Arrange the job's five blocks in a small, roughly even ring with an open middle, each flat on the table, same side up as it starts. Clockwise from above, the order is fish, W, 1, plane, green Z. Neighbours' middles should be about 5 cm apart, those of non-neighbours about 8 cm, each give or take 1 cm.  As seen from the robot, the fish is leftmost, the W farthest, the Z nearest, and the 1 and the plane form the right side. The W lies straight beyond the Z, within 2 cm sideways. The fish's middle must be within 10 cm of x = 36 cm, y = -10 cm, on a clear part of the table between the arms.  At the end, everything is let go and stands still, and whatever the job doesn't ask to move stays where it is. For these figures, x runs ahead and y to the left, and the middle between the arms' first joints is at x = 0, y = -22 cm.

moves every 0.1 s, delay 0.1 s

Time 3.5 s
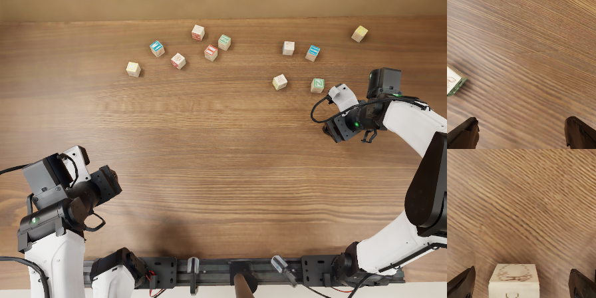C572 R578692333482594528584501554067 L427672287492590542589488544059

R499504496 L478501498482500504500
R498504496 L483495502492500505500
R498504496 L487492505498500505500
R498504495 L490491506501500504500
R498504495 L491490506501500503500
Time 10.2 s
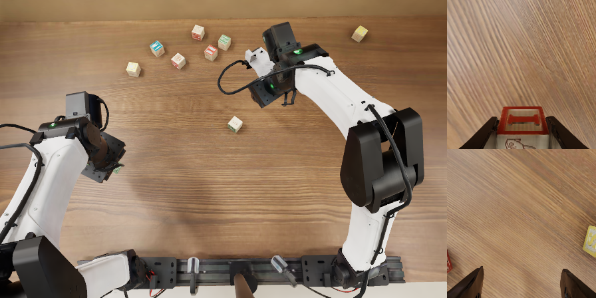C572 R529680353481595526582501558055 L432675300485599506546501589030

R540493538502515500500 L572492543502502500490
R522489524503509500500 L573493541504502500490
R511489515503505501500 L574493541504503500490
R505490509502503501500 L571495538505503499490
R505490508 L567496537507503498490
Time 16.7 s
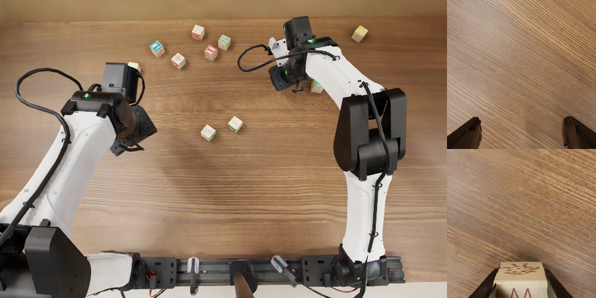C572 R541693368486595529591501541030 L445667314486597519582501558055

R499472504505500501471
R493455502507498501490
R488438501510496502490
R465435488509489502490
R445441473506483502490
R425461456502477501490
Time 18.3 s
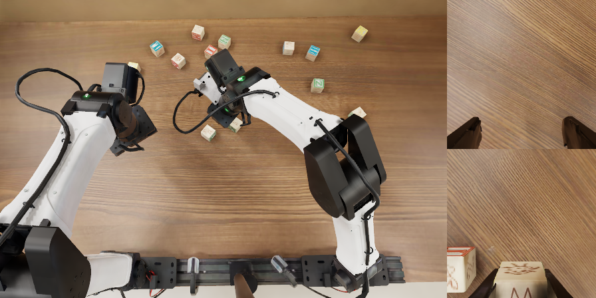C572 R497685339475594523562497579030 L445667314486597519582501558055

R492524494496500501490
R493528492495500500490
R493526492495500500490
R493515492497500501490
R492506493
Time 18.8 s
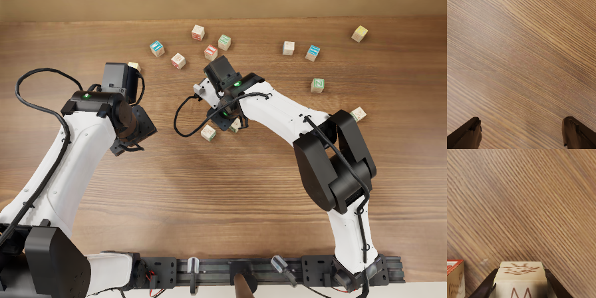C572 R497692339476595522562498579030 L445667314486597519582501558055

R492502493
R492502493
R492501493
R492501493
R494502494
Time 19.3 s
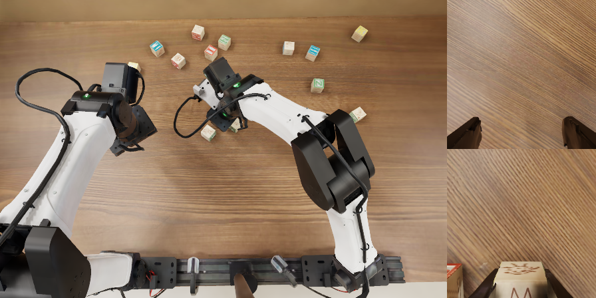C572 R496693339476595522562498578030 L445667314486597519582501558055

R496501495
R497501496
R498501496
R498501497
R499501497
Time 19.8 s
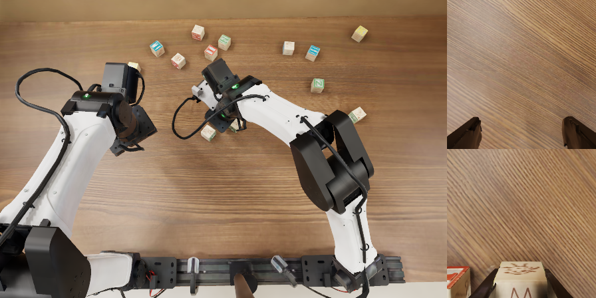C572 R495693339475594521562499578030 L445667314486597519582501558055

R499501497
R499501498
R499501498
R500501498
R500501498
R500501498
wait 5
R500500499499499499514
R500500499499499499513
R499499500500500500512
R501497507
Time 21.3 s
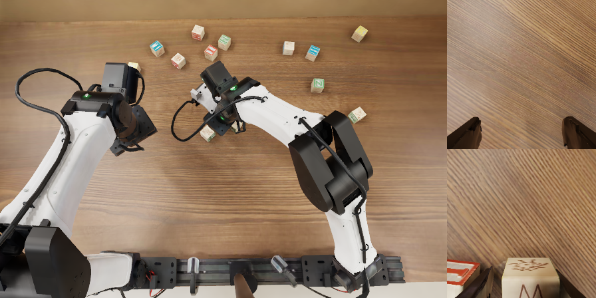C572 R494694336474595518561502579041 L445667314486597519582501558055

R503487511504502501500
R502478511505502502500
R500460512508501504500
R499442513511501506500
R513435518509507505500
R527437522505513502500
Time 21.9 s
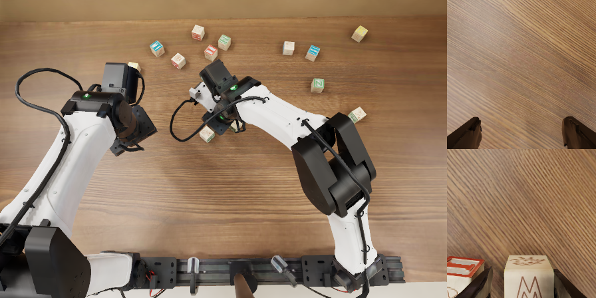C572 R494689336473594520561501579042 L445667314486597519582501558055

R553456530501523500500
R569466540502531500500
R580471541502535499500
R583474537501537497500
R584479534501537497500
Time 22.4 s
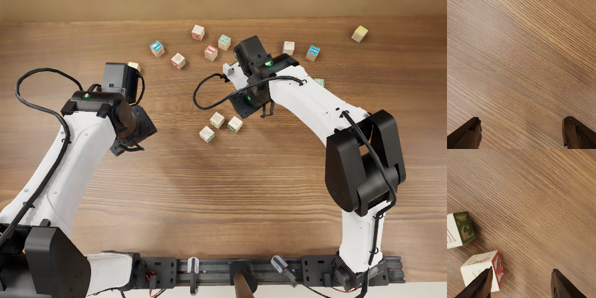C572 R516682343481596519581505558042 L445667314486597519582501558055

R584480535503537497500
R585480536505537497500
R586482536505536497500
R582483535505535496500
R579487533504533496500
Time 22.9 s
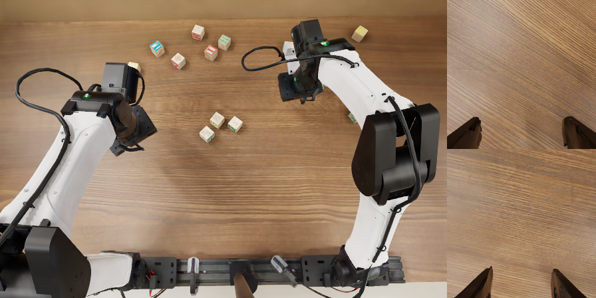C572 R549682353493597521599504516042 L445667314486597519582501558055

R563492526502527496500
R550493521502521496500
R531491516503514496500
R519488513504508496500
R513488511504506496500
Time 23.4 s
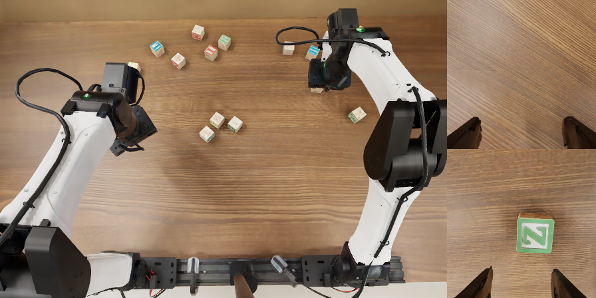C572 R567682358500598520599503489042 L445667314486597519582501558055

R512489510504505496500
R512489510504504496500
R512489510504504497500
R511491508503503497500
R508494505502502498500
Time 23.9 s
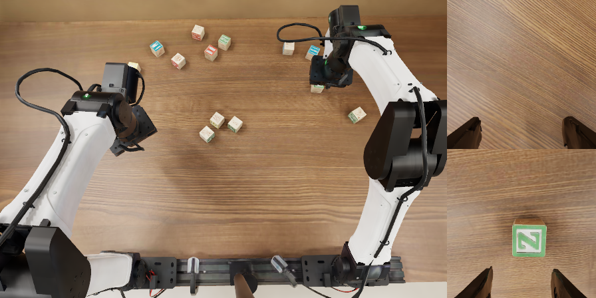C572 R568680360502597523599501487042 L445667314486597519582501558055

R505498502
hold
hold
hold
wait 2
R500511504501500500516
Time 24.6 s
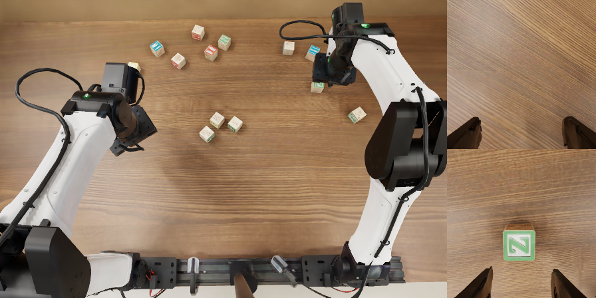C572 R570679361504597524599500485042 L445667314486597519582501558055

R500521509501499500516
R500532509500499500508
R500539505
R500533501497499500500
R499528497496499500500
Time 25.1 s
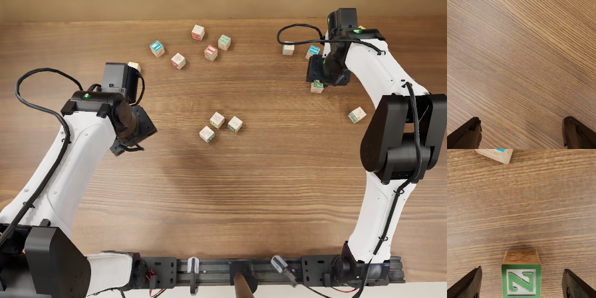C572 R570687366504596526599500485057 L445667314486597519582501558055

R499519496497499500500
R499511497
R499505497
R499505496
R499505496
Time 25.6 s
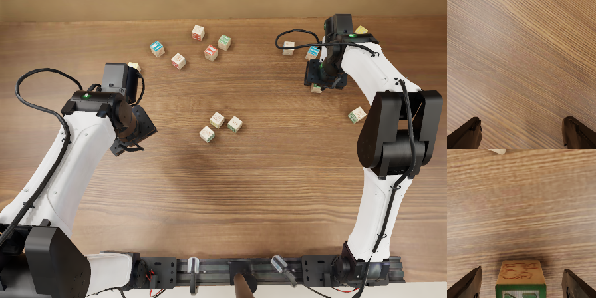C572 R570692366504597525599500485057 L445667314486597519582501558055

R499505495
R499504495
R499502497
R499501498
hold
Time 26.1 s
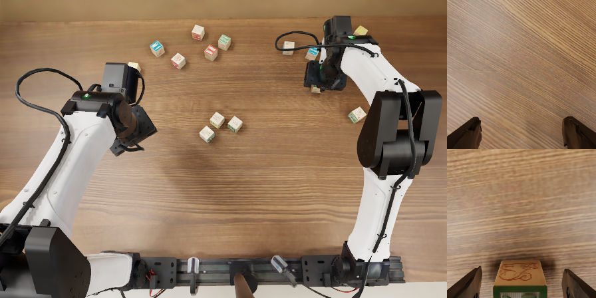C572 R570693365504597524599500485057 L445667314486597519582501558055

hold
R499498501
R499498501
R499498501501499501460
R499497501501500501460
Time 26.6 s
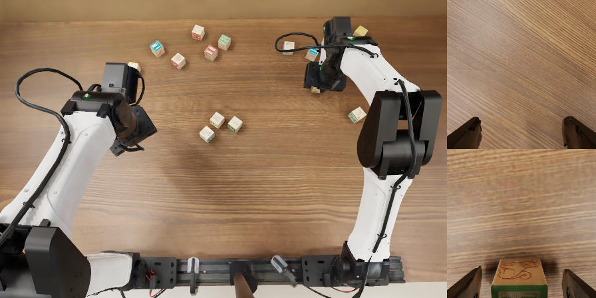C572 R570694365504597523599499485047 L445667314486597519582501558055

R500497500500500500463
R500497500500500500471
R500484502503500500471
R500472503505500501471
R495455502507499501490
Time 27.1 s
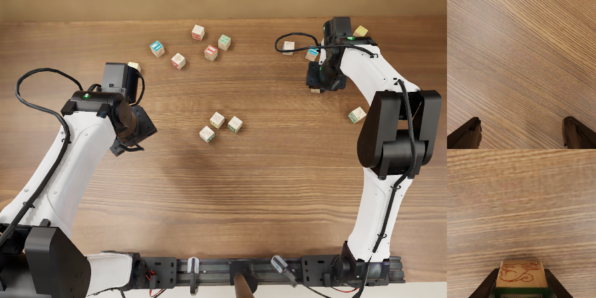C572 R570694365504597524599499486030 L445667314486597519582501558055

R490440501509498501490
R468442487507493500490
R450454473503489500490
R429473459499485500490
R424485454498484500490
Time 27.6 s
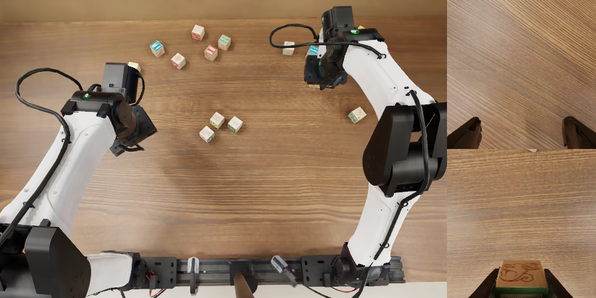C572 R561679360502596528600500493030 L445667314486597519582501558055

R426490452497485500490
R428489453498487500490
R429487453500488500490
R429488452501488500490
R433488454502489501490
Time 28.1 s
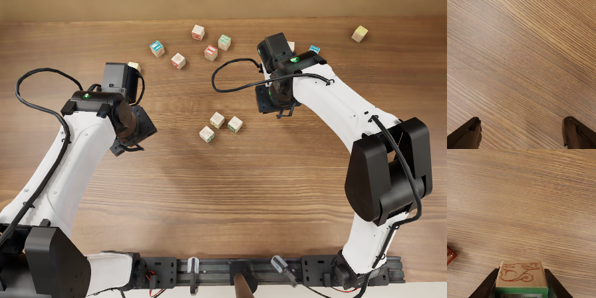C572 R528678339496598522598500520030 L445667314486597519582501558055

R436489456503490501490
R444491463504492502490
R450493468505494503490
R463496477506497503490
R473498483506500503490
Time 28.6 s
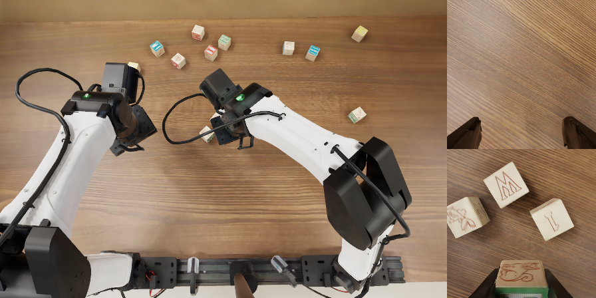C572 R503679321490597521592501538030 L445667314486597519582501558055

R483500490506502503490
R488501494505503504490
R494508497503503501490
R496514499501503499490
R497521500499502498490
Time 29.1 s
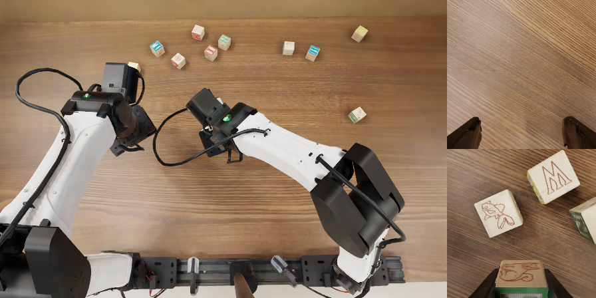C572 R496683318487596525592502539030 L445667314486597519582501558055

R499531499497502496490
R500532497497502495490
R500526497498502496490
R499515498499502497490
R500509498
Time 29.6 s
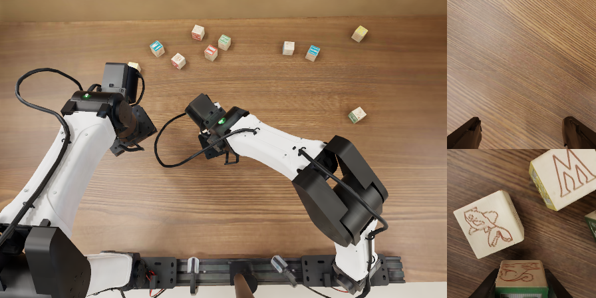C572 R496692318490597523592501539030 L445667314486597519582501558055

R499506498
R499505498
R499504499
R499504499
R499503499
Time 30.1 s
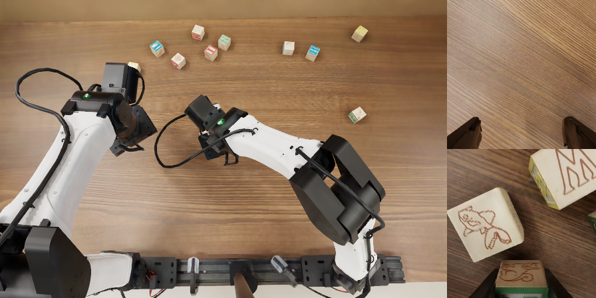C572 R496693318491597522592500538030 L445667314486597519582501558055

hold
hold
hold
hold
R499500501500500500527
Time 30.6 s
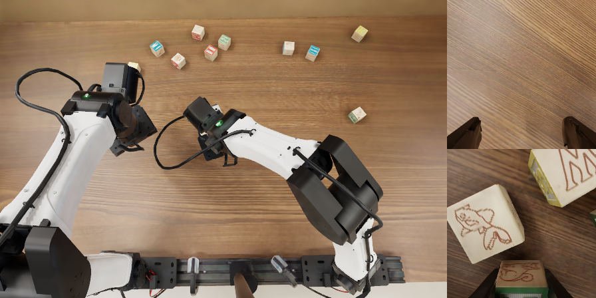C572 R496694318492597523593499537030 L445667314486597519582501558055

R499499501500499501527
R499499501500499501523
R498497501
R497487502502499503500
R496478503503499504500
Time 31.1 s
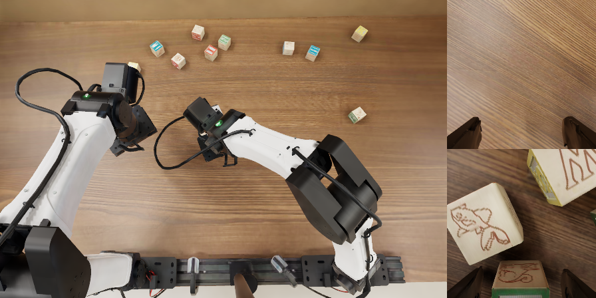C572 R496694317492597522593499537056 L445667314486597519582501558055

R495459505506499507500
R494440507509499510500
R512436512508498508500
R531444514504497504500
R557466516501496500500
R574481518499495499500
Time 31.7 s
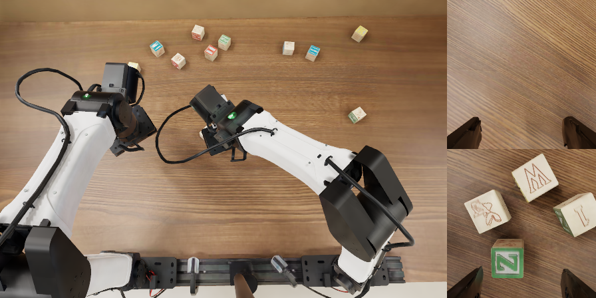C572 R502680320489596526593500537056 L445667314486597519582501558055

R584491513497492498500
R585496508496490498500
R583498506497488500500
R581498505499487501500
R580497506500487502500
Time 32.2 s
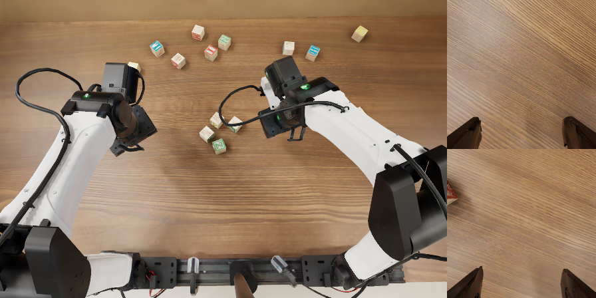C572 R538678328493597522593498537056 L445667314486597519582501558055

R579497506501486503500
R578497506502486503500
R577499505502486503500
R572500507502486503500
R569500512502486503500
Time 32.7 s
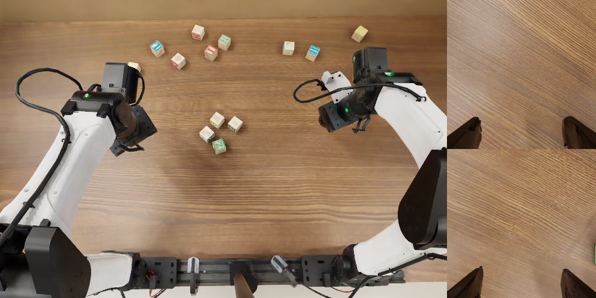C572 R574679332491598520591500542056 L445667314486597519582501558055

R552499512503487502500
R538497511504488502500
R517496507503490503500
R506496505503493503500
R500496503503495503500
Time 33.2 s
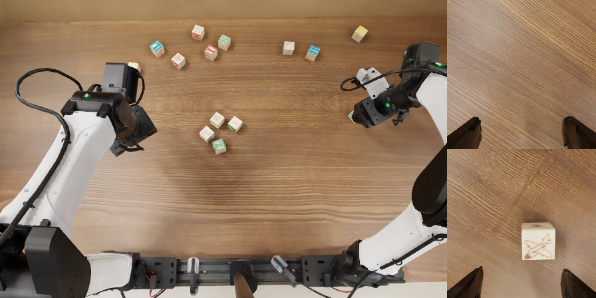C572 R593680336489598519586500550056 L445667314486597519582501558055

R499496502503497503500
R499496501502498503500
R499496500502499503500
R500496501
R500496501
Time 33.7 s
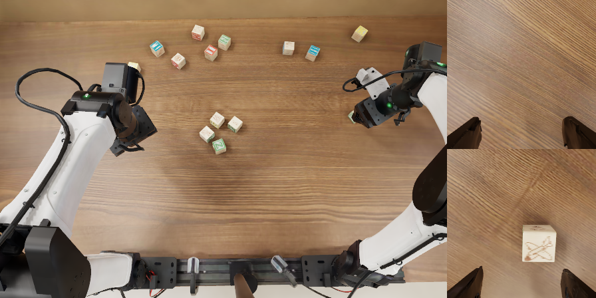C572 R593680336487597519585501553056 L445667314486597519582501558055

R500497500
R500497501
R500497500
R500497500
R501497500
R501497500
R501497500
R501498500
R500498500
R500498500
R500498500
hold
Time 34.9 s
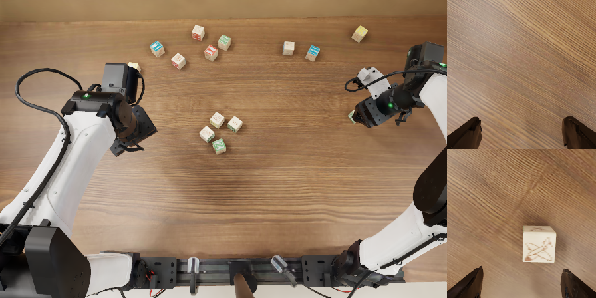C572 R593680336486597520585502553056 L445667314486597519582501558055

hold
hold
hold
R502510506500501499511
R503520512501502499511
R504531514500502499506
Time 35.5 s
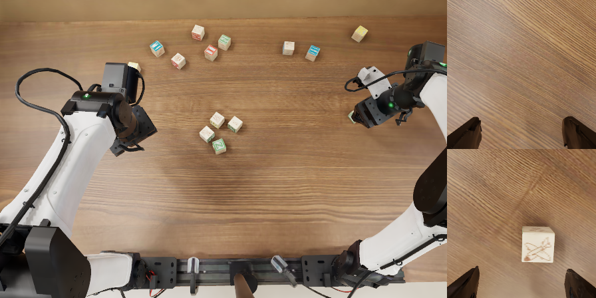C572 R594679337486597522585500553064 L445667314486597519582501558055

R502544510496502501500
R500546504494502502500
R499540501494502501500
R498527499495501501500
R498522497495501501500
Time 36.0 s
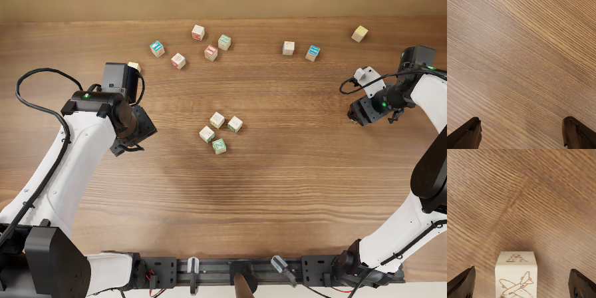C572 R595688342487596524585499552066 L445667314486597519582501558055

R498519497495501501500
R498518497496501501500
R498517497496501501500
R498517497496501501500
R498514498497501500500
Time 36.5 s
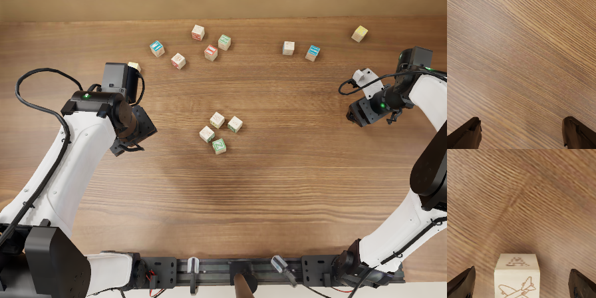C572 R595690341486597522585500552066 L445667314486597519582501558055

R499508499
R501503499
R500503498
R500502498
R500502498
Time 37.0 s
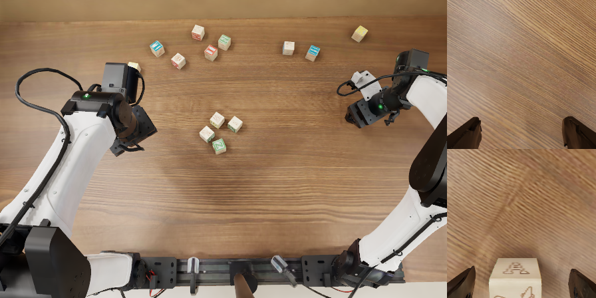C572 R595692342487597521586501551066 L445667314486597519582501558055

R499502498
R499502498
R499502498
R499502498
R499502498
R499501499
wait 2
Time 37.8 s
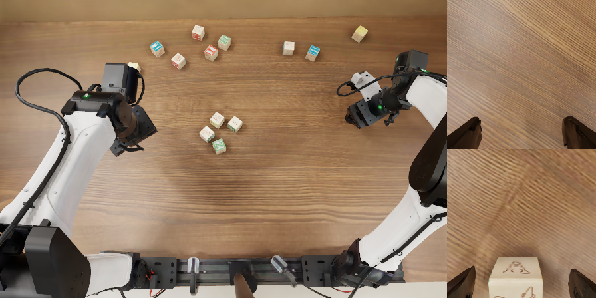C572 R595693341487597521586501551066 L445667314486597519582501558055

hold
R499500500500500500460
R499500500500500500460
R499499500500500500460
R500499500500500500469
R500487502502500500470
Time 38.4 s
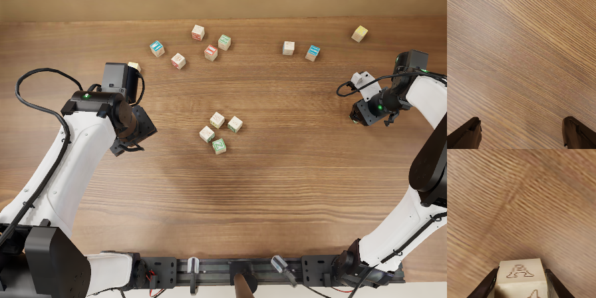C572 R595693341487597520586501551031 L445667314486597519582501558055

R500476503505500499470
R498458505508500498490
R495441507512500497490
R473440503510502498490
R452450496505503500490
R432469486499505502490
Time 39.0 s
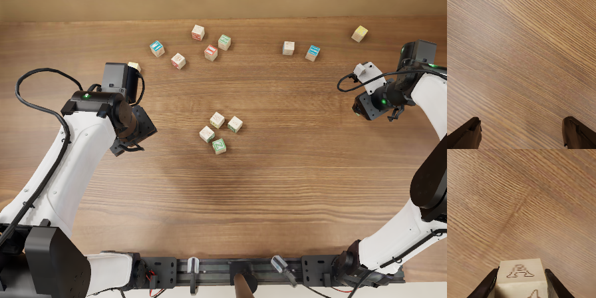C572 R590681342489596527586496551031 L445667314486597519582501558055

R426482481496507502490
R426486479496509501490
R427486479497511501490
R428485480499512500490
R428485480501513500490
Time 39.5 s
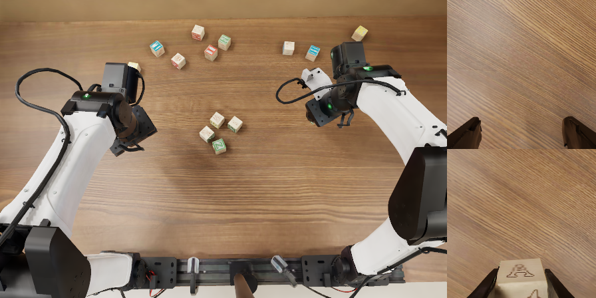C572 R556678333487597519586501551031 L445667314486597519582501558055

R430486481503513500490
R431486482503513500490
R436487486505513501490
R439488490507513503490
R449492498508512504490
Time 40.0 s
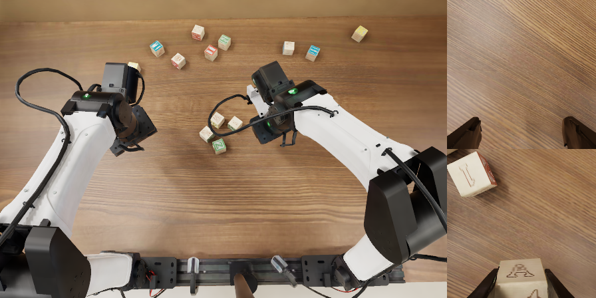C572 R524678322490598518588501547031 L445667314486597519582501558055

R457496503508511504490
R471501506507509504490
R479502508507507504490
R490511508503505502490
R498523504499503498490
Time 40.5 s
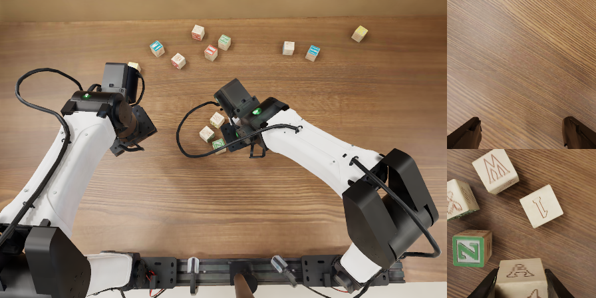C572 R508680320486595526592503540031 L445667314486597519582501558055

R502531502497502496490
R502530501497502496490
R502521502498501497490
R501516503499501497490
R501508503
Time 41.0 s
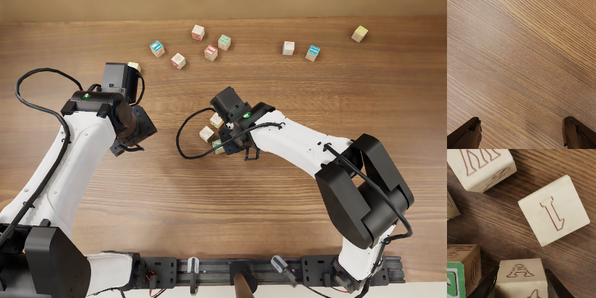C572 R508692320490597522593501538031 L445667314486597519582501558055

R500502504
R500500504
R500500504
R500500504
R500500504
R500500504
R500500504
R500500504
R500500503
R500500503
R500500503
R500500502
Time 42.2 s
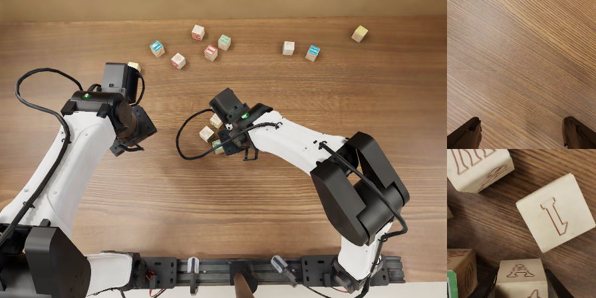C572 R508693321491597522593500538031 L445667314486597519582501558055

hold
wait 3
R500499501500500500514
R500499501500500500513
R500499500500500500511
R499494499
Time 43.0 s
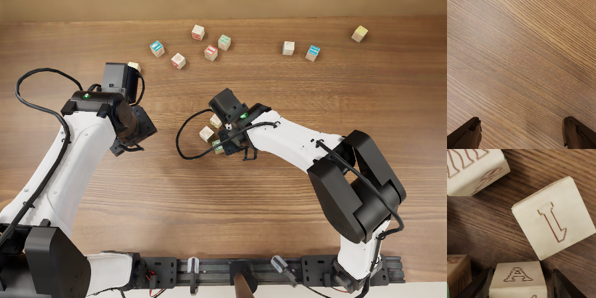C572 R509694321493597522593499537042 L445667314486597519582501558055

R498485501502500503500
R497476502504500504500
R496458503507500507500
R495440505510499509500
R509434493507496507500
R524440480503493503500
R542454463499489500500
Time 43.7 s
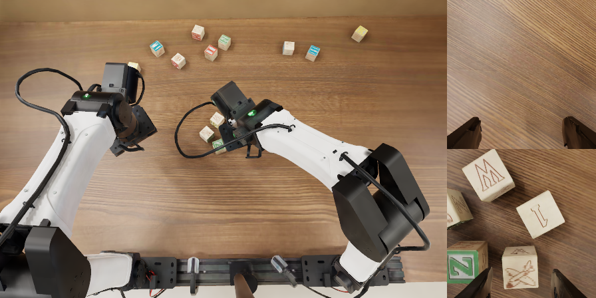C572 R509681321488595528593500538042 L445667314486597519582501558055

R556467452497486498500
R559476447495484498500
R554479449495483500500
R540484458496484502500
R528489466498486503500
